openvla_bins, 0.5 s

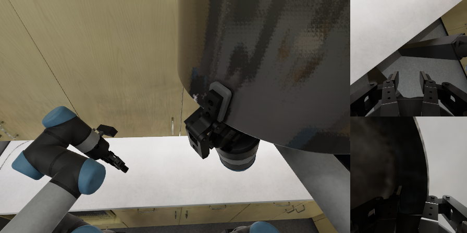R 51 -27 164, -33 -42 -85, -74 67 -4, 17. L -208 193 663, 45 67 59, 75 7 -66, 36. Camera 1074, 2 -67 -75

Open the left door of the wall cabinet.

124 124 140 132 153 147 0 142 116 140 154 119 140 109
